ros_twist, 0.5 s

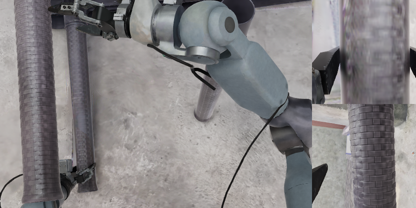R 544 213 782, 31 91 -28, 12 -33 -94, 101. L 398 294 51, 56 -37 -74, -7 -91 40, 67. Camera 110 67 1452, 34 -3 -94, -9 -100 0

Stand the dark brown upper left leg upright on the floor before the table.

right_twist: {linear: {x: 0.027, y: 0.073, z: -0.023}, angular: {x: 0.00, y: 0.00, z: 0.00}}
right_gripper: {position: 0.101}
left_twist: {linear: {x: 0.000, y: 0.000, z: 0.000}, angular: {x: 0.00, y: 0.00, z: 0.00}}
left_gripper: {position: 0.026}
